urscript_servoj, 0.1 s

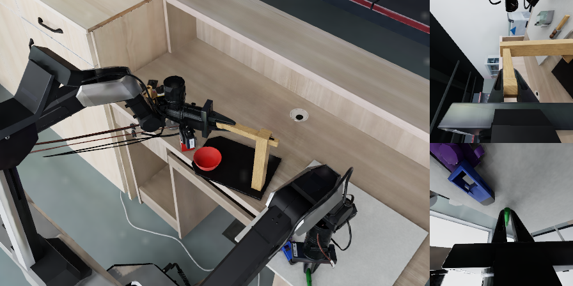R joints -10 145 -88 32 -6 -46, 370 -416 32, -15 -8 -99, 60 -80 -2, 11. L joints -28 155 -92 -67 -43 95, 491 -58 221, 33 -94 0, 1 0 -100, 18. Camera -151 -547 1073, 50 43 -75, 65 -76 0
servoj([-0.1673, 2.5313, -1.5344, 0.5575, -0.1007, -0.8064]) # right
rq_move(229) # right
servoj([-0.4970, 2.7067, -1.6043, -1.1762, -0.7426, 1.6599]) # left
rq_move(212) # left

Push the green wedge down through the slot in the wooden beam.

servoj([-0.1369, 2.3839, -1.4239, 0.4589, -0.0759, -0.7123]) # right
rq_move(255) # right
servoj([-0.5023, 2.7050, -1.6077, -1.1736, -0.7335, 1.6493]) # left
rq_move(255) # left
